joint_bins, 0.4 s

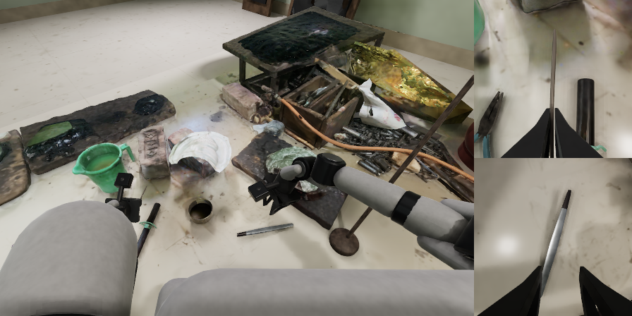R joints -20 33 -45 -98 -33 8 -75, 444 -34 128, -16 32 -93, 88 47 1, 33. L joints 19 23 21 -104 1 41 -29, 480 399 75, 65 -2 -76, -6 -100 -2, 4. Torso joints 23. Base. Camera 62 61 741, 69 1 -72, 1 -100 0

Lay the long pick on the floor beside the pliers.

144 130 139 139 135 125 146 95 115 144 131 174 129 91 105 0 128 128 128 128
